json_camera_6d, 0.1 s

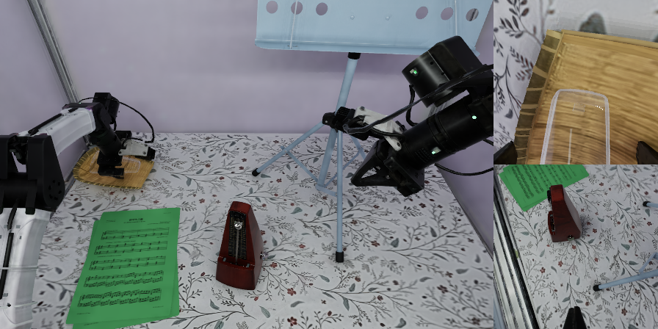R 182 24 524, -56 46 69, 39 -59 70, 0. L -373 -7 985, 0 46 89, -1 89 -46, 94. Camera 671, -1 -76 -65
{"right": {"position": [0.182, 0.024, 0.524], "rotation": [-0.734, -0.662, -0.151, 0.390, -0.593, 0.704], "gripper": 0.000}, "left": {"position": [-0.373, -0.007, 0.985], "rotation": [1.000, 0.008, -0.008, -0.011, 0.889, -0.457], "gripper": 0.094}}

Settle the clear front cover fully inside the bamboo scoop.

{"right": {"position": [0.181, 0.024, 0.524], "rotation": [-0.735, -0.661, -0.151, 0.390, -0.594, 0.704], "gripper": 0.000}, "left": {"position": [-0.371, 0.000, 0.986], "rotation": [1.000, -0.011, 0.003, 0.012, 0.888, -0.460], "gripper": 0.094}}
